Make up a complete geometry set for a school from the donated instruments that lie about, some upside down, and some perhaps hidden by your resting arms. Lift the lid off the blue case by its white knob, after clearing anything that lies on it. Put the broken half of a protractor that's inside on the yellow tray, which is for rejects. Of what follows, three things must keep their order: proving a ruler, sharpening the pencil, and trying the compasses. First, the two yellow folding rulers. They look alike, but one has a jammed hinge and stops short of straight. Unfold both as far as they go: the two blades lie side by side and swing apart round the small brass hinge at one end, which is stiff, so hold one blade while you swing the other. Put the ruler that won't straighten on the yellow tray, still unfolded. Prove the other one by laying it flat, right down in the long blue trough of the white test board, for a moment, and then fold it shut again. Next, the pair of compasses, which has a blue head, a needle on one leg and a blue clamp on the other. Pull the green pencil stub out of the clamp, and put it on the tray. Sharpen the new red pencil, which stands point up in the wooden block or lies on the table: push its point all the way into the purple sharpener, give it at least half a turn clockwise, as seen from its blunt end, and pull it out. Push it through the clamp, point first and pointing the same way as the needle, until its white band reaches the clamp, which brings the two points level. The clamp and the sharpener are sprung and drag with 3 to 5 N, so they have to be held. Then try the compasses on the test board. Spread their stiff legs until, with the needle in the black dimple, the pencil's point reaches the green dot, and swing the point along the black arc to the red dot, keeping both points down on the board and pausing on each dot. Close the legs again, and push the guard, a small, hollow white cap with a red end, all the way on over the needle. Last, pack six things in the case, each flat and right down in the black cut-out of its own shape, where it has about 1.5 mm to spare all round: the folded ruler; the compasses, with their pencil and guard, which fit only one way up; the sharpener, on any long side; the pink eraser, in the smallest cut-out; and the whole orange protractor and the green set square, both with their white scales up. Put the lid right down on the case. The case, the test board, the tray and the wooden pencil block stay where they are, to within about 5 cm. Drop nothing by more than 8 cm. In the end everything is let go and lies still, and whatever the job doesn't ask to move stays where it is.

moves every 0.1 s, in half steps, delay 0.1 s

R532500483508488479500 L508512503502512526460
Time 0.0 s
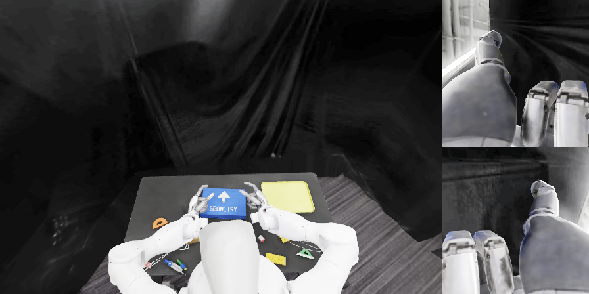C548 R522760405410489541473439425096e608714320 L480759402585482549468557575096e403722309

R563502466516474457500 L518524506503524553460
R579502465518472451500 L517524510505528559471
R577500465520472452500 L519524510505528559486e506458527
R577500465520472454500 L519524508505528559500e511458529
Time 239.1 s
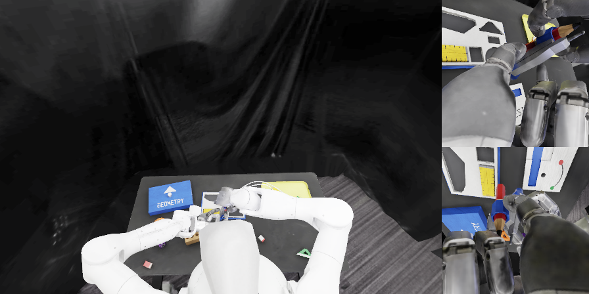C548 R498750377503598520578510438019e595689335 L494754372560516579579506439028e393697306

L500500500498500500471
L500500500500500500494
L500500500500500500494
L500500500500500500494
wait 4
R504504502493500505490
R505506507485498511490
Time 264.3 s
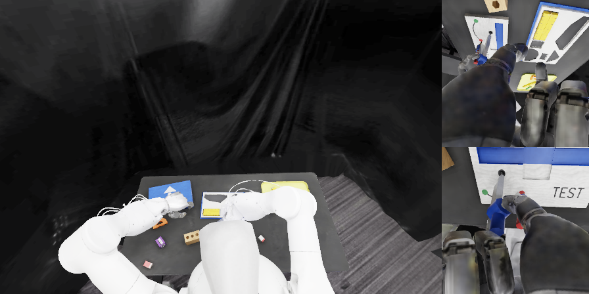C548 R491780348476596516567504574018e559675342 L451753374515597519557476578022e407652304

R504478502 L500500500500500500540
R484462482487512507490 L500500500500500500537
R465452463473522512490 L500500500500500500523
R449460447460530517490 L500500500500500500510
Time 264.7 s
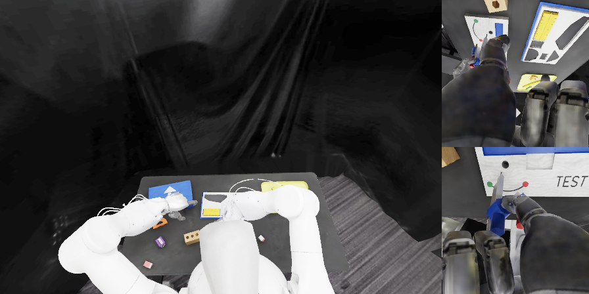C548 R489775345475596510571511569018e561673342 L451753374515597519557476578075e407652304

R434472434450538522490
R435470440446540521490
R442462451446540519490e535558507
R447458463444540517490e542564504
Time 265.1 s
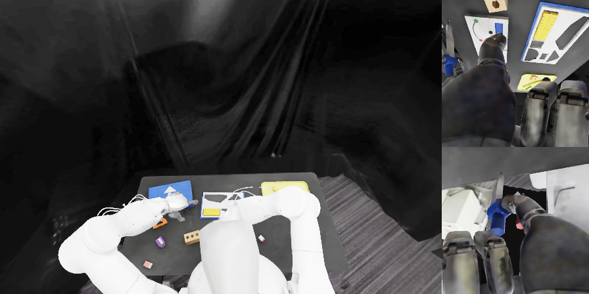C548 R475767333460590484583543536018e564679343 L451753374515597519557476578080e407652304

R452456474442540517490
R459454484440538515490
R464454495439538513490
R472456503439536511490
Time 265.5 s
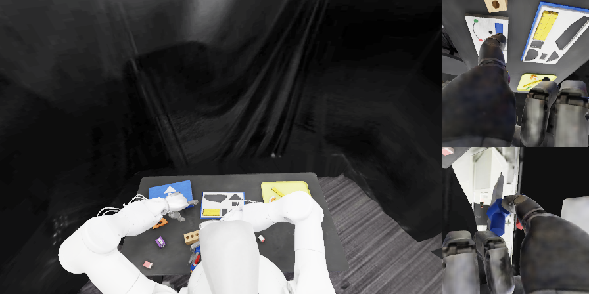C548 R465757328441571462580559487018e572691343 L451753374515597519557476578080e407652304

R477460512439536511490e539566485
R484464521439534511490e542570480
R492468527437532508490
R499474532435532508490
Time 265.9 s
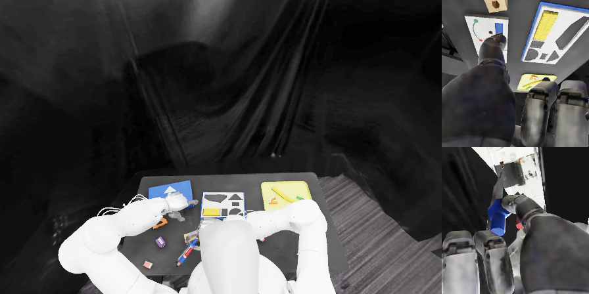C548 R461748332425545452566547441018e580704340 L451753374515597519557476578080e407652304

R505480537435530508490
R511486539437528508490
R516492542435528508490
R522500544433526510490e536556459
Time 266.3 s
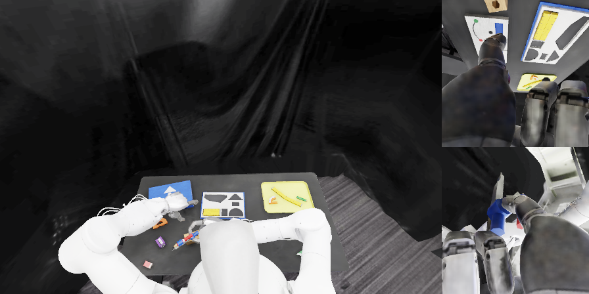C548 R462744340412516456546512412018e586714334 L451753374515597519557476578080e407652304

R526506545435526510490e534556455
R534514541435524510490
R538518542433524512490
R543526540432524514490
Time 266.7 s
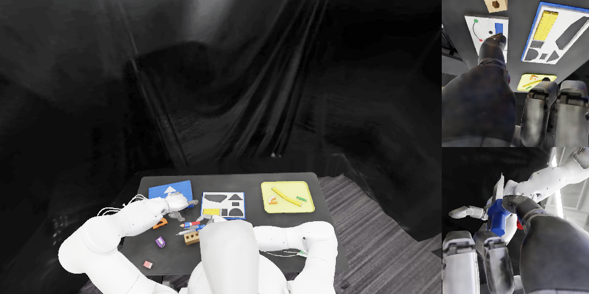C548 R468745350404489473529468410018e593724326 L451753374515597519557476578080e407652304

R545530534434522514490
R549536531434522516490
R554540529434522518490
R558542523434522518490
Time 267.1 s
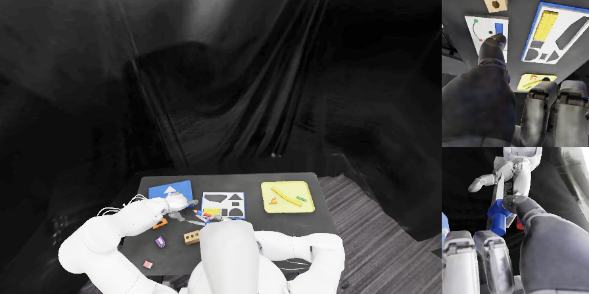C548 R479752357405470501521429433018e600731316 L451753374515597519557476578080e407652304

R558546519436522518490
R561548514438522520490 L540468500488502497500
R563550510436524522490 L578436499479504492500
R536528503465514513490 L597452499473506492500
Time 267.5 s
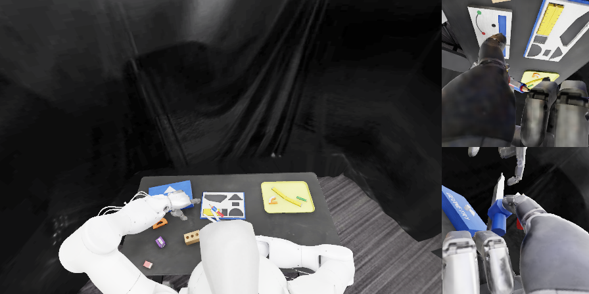C548 R492763361413465534526408470018e606733307 L457748374517598513558479579080e409651305

R508506499494502501490 L605478497469506491500
L605520495469506491500
L599554497470506493500
L555538495484504497500e518536542
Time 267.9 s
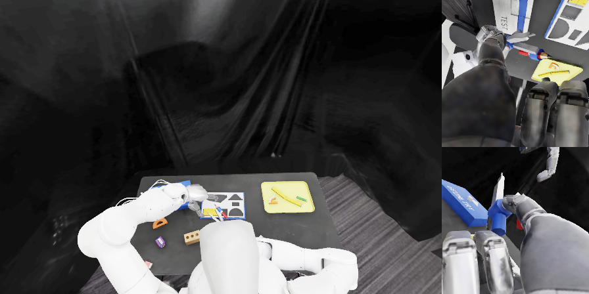C548 R495765361415466540528406478018e607734304 L479747374524597490560493580080e416652313

L512510497e495514508
hold
hold
hold
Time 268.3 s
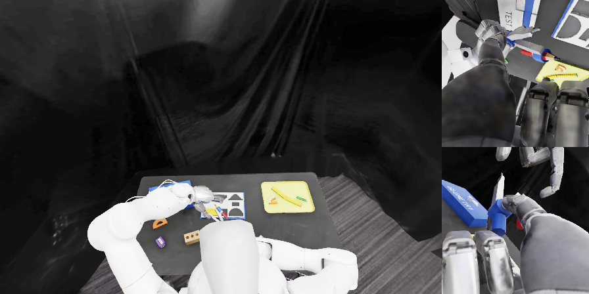C548 R495765361415466540528406478018e607734304 L483750374525596486561496579080e418656318

hold
L506516499500504502500
L514532497500508502500
L512534495500506502500
L509532495
L506524497e491522507
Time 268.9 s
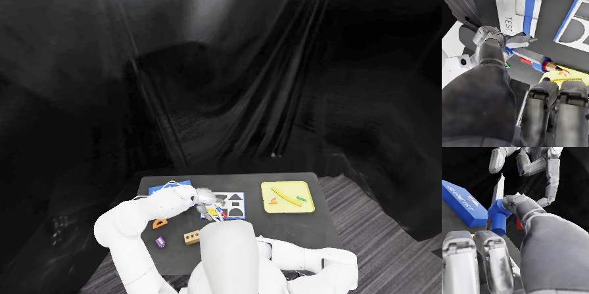C548 R495765361415466540528406478018e608734304 L485756373523596485564497577080e421659321

L504516498e486520503
L500510500
L500506498
hold
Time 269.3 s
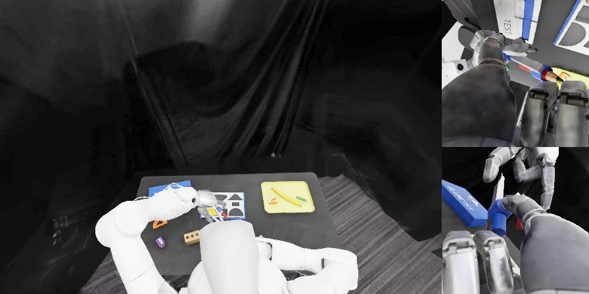C548 R495765361415466540528406478018e608734304 L486759373523596485564497577080e419662322

hold
hold
hold
L500500500500500500481
L500500500500500500481
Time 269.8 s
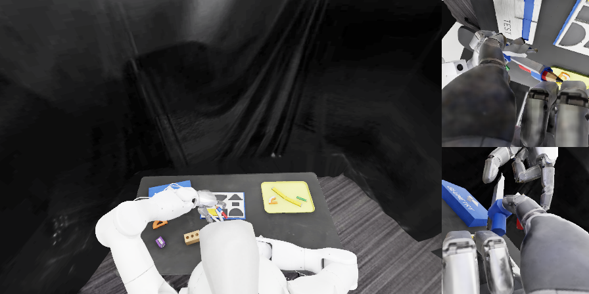C548 R495765361415466540528406478018e608734304 L486759373523596485564497577076e419662322

L500500500500500500494
hold
hold
hold
